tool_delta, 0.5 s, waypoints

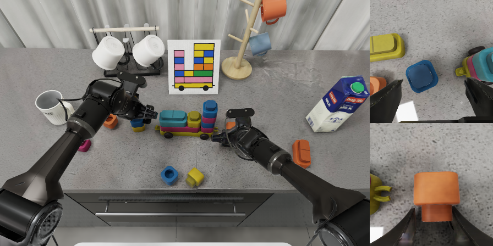R 169 675 392, 0 82 57, 100 0 1, 38. L -139 585 418, 10 89 45, 96 3 -28, 65. Camera 697, 1 84 55, 100 -1 0

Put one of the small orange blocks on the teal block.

R500501500500500500462 L485439507484514506499
